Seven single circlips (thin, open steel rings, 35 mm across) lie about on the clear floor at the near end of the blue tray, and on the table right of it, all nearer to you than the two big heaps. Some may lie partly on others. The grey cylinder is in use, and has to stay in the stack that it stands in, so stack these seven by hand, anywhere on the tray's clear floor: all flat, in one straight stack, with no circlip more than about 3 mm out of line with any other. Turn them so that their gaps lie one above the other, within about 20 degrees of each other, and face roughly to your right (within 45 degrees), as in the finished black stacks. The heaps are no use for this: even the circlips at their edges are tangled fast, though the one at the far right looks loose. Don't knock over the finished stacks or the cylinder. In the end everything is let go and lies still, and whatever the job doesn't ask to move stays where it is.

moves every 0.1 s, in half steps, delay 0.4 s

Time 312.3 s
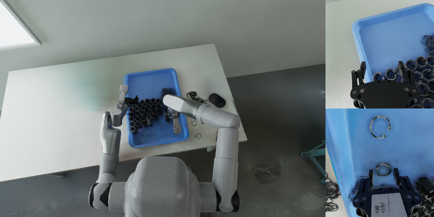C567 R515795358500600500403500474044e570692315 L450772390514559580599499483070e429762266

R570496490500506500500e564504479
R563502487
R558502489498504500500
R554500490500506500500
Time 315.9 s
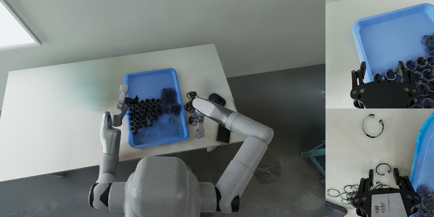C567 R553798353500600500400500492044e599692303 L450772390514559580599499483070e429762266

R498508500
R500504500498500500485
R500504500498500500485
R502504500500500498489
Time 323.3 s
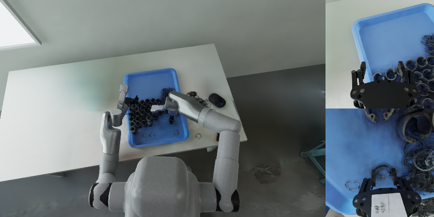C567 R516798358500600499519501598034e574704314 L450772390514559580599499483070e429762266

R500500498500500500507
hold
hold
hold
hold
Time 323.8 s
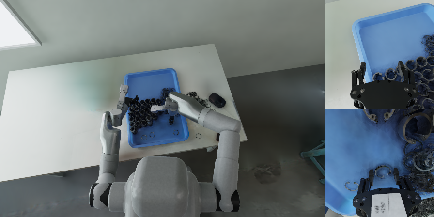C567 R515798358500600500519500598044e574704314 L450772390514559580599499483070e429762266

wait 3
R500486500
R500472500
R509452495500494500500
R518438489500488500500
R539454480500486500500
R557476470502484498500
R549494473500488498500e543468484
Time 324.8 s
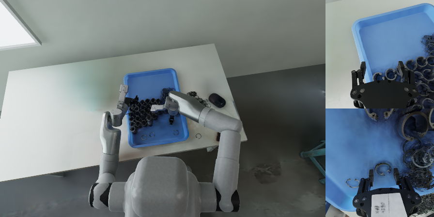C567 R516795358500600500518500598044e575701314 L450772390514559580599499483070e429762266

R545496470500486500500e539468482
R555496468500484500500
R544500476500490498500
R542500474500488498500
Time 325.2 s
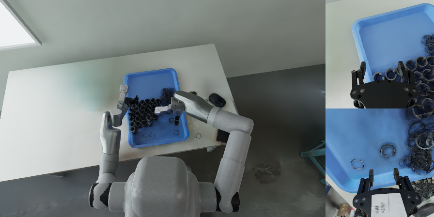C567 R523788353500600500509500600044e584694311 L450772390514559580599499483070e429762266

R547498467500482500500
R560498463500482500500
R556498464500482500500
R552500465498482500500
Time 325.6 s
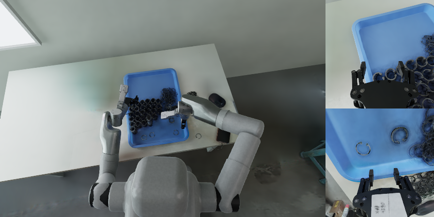C567 R533788347500600500498500600044e593689306 L450772390514559580599499483070e429762266

R549500469500482500500
R547498471500482500500
R545498470498482500500
R540502476500482498500
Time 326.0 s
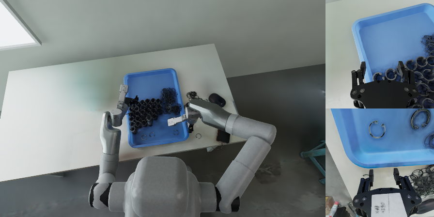C567 R544788340499600500484500599044e601685300 L450772390514559580599499483070e429762266

R538504477500482498500
R530512478500482500500e526510476
R525516483500482500500e523518479
R512514486498490502500
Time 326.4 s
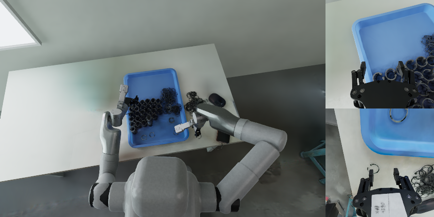C567 R551788336500600500472500596044e607683294 L450772390514559580599499483070e429762266

R505514491498490500500
R505518495500486500500
R505516495498488500500
R505514497498490500500
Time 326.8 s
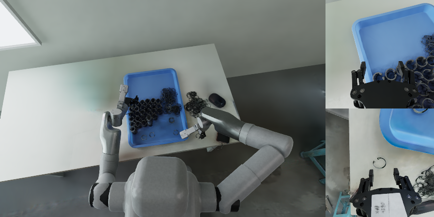C567 R557790332500600501461499592044e612684290 L450772390514559580599499483070e429762266

R504514501500488498500e504518499
R502516498500488498500e504522499
R499514496500490502500
R500512498500488502500
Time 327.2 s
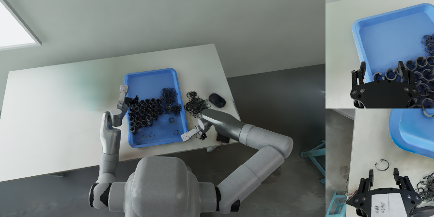C567 R558792332499600500452500588044e612686290 L450772390514559580599499483070e429762266

R502510500500492500500
R502510500
R500506500
hold
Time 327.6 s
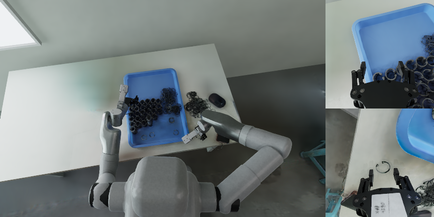C567 R558795331500600500446500584044e613688290 L450772390514559580599499483070e429762266

hold
hold
R500508500500494500500
R502514502500490500500
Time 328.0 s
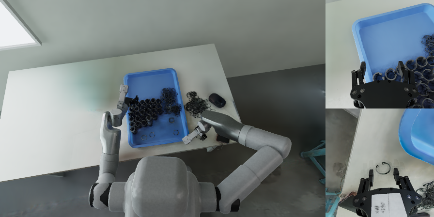C567 R558796331500600500444500583044e612689290 L450772390514559580599499483070e429762266

R502516500498488500500
R502512500498492500500
R500510500
R500512500
R500512500e502518498
R500510500e505518497
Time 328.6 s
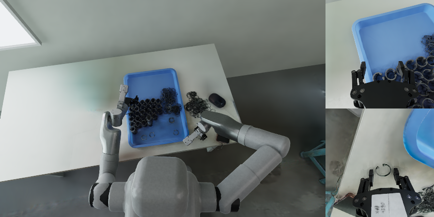C567 R558799331500600500438500579044e612689291 L450772390514559580599499483070e429762266

R498506498500502500485
R501504496500500500485
R503504494498500500489
R503504492498500500495
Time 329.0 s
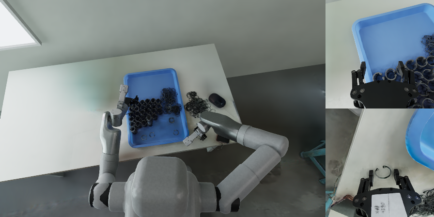C567 R558800332500600500438500578044e611691291 L450772390514559580599499483070e429762266

R503504492498500500495
R503504494498500500495
R503502494498500500505
R503502494
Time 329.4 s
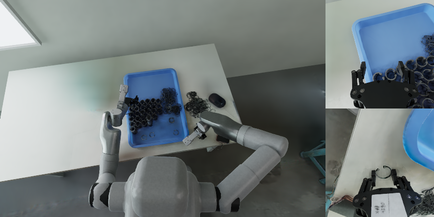C567 R558800333499600501438499578034e612692291 L450772390514559580599499483070e429762266

R503504494
R503504494
R503502494
R503502494
R503502494
R503504494
R503504494
R503502494
R501502494
R501502496
R501502496
R501488496
R503474496
R497454504502484500500
R492440511504468501500
R476442525504462501500
R460450535504462501500
R447468543504460501500
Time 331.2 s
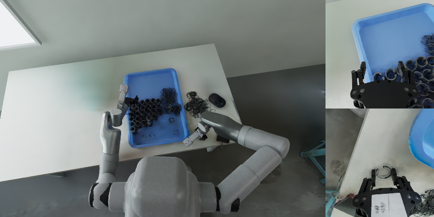C567 R559797330500600498434502576034e612690290 L450772390514559580599499483070e429762266

R445482546504460501500
R445490544504462501500
R443494540504462503500
R444496538502460502500
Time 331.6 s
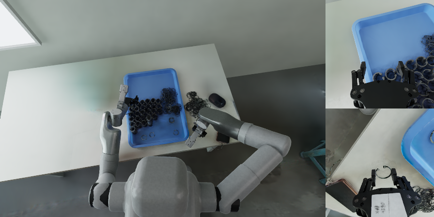C567 R553789334500600498416501555034e609686293 L450772390514559580599499483070e429762266

R446496538502460500500e448490537
R448494537504462501500e449490533
R452494535504462501500
R455492534502462502500
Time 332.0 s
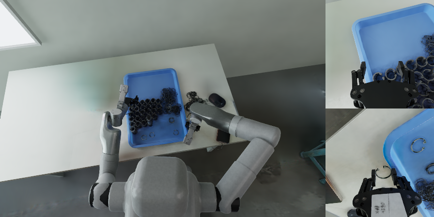C567 R544788340501600499405501532034e601685300 L450772390514559580599499483070e429762266

R453494531502462502500
R455494532502462502500
R455494528502460502500
R457494528502462502500
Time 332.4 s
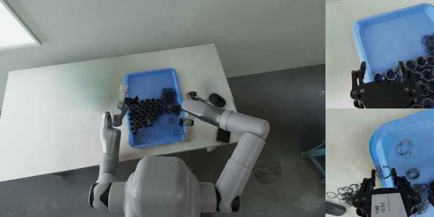C567 R535788345501600499400501505034e592685306 L450772390514559580599499483070e429762266

R458494524502462502500
R460494524502462502500
R463494521500462502500
R465496519500462502500
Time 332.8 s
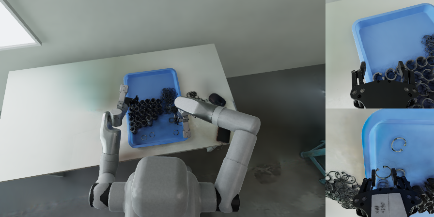C567 R528788350501600499403501476034e584686310 L450772390514559580599499483070e429762266

R465498519502462502500
R465504515502462502500
R468506511499462504500
R473508508497464504500e473502506
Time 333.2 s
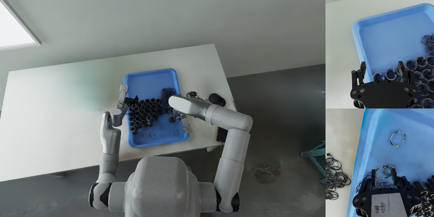C567 R522788355501600500415501447034e578690313 L450772390514559580599499483070e429762266

R479508507500464502500e471488506
R491502509502478500500
R491502505500478500500
R491504507500468500500e469464503
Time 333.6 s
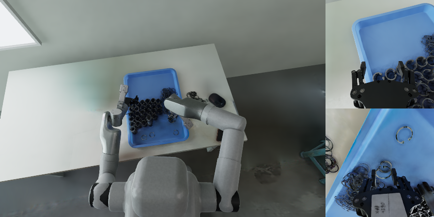C567 R518790357501600500431500428034e575694314 L450772390514559580599499483070e429762266

R491502505500478502500e469458503
R502498510504476499500
R499500508502468500500
R496502501500462500500
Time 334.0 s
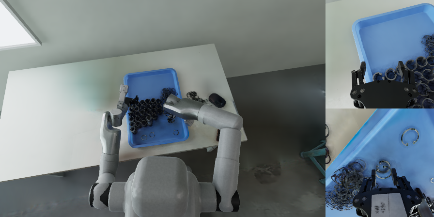C567 R516793357500600499447499415034e571692315 L450772390514559580599499483070e429762266

R495500503502460500500
R497498506502460500500
R496496501500460500500
R496494501500478498500e502502500
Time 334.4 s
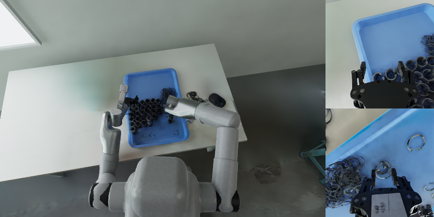C567 R515794358500600499466499406034e566687315 L450772390514559580599499483070e429762266

R495492503502494498500e510508501
R490496499
R494496501
R494494501
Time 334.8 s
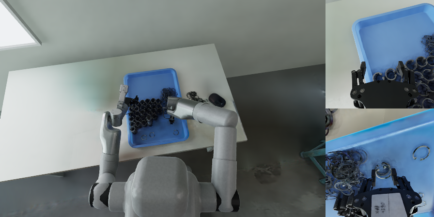C567 R516795358501600500492500400034e563684315 L450772390514559580599499483070e429762266

R494494501
R496496501
hold
hold
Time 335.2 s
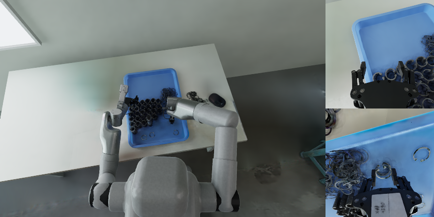C567 R516795358501600500493500400034e564685315 L450772390514559580599499483070e429762266

R500504502
R500510500
R500516500
R498514500e512526502
R498510500e514528502
R497510495
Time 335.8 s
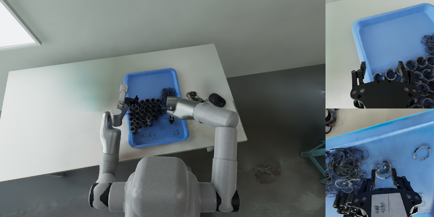C567 R515795358501600500493500400034e564685315 L450772390514559580599499483070e429762266

R500508498
R502504500
hold
hold
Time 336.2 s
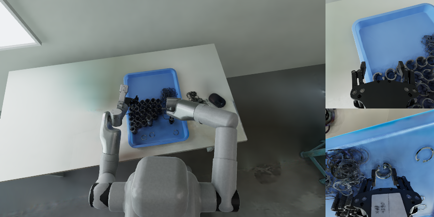C567 R515797358501600500494501400034e566689316 L450772390514559580599499483070e429762266

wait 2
R500500500500500502514
R500500500500500500510
R500500498500500500507
hold
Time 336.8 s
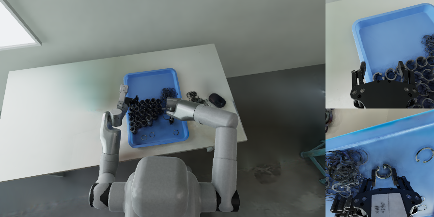C567 R515798358501600500493500400034e566690316 L450772390514559580599499483070e429762266

hold
hold
hold
hold
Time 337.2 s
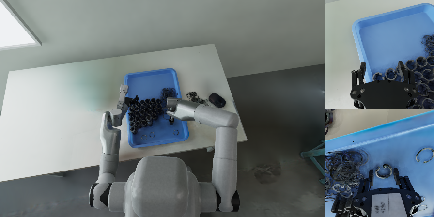C567 R515798358500600500493500400044e566689316 L450772390514559580599499483070e429762266

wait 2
R500488498
R503476494
R507476481500510500500
R511482467500518500500
R512492457498524500500
R513496453498530500500
R511502453498532502500
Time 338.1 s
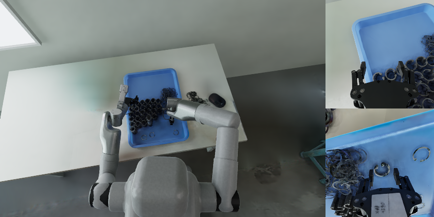C567 R515795357500600500492500400044e568689315 L450772390514559580599499483070e429762266

R509502455497530504500e538514490
R508502459498530502500e528506490
R513500470500528498500
R505500481500516500500
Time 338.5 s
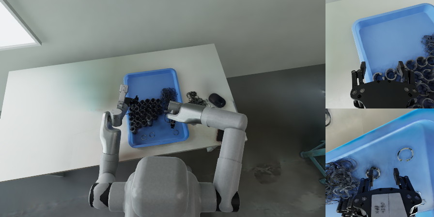C567 R518793350501600501473501404044e576690313 L450772390514559580599499483070e429762266

R503504480498516502500e502482498
R505502481500522500500e496466499
R512500490503518496500
R508502489500516498500
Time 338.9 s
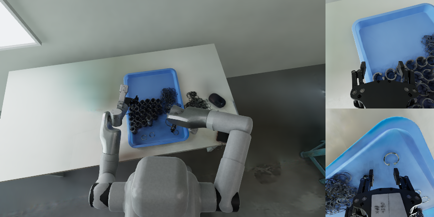C567 R520793343500600501454501411044e582693312 L450772390514559580599499483070e429762266

R506504487500520500500e490468500
R508502489500518500500e488464500
R509502495501516496500
R505506495500518498500
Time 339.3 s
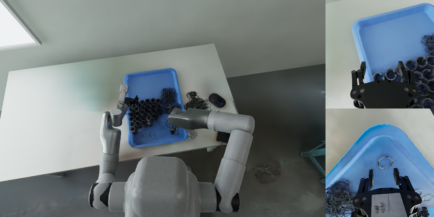C567 R521794340500600500442500418044e583689311 L450772390514559580599499483070e429762266

R503506494500510498500
R503506496500504498500
hold
hold
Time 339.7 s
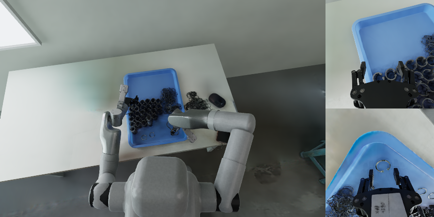C567 R521795338500600500431500428044e581685311 L450772390514559580599499483070e429762266

hold
hold
hold
hold
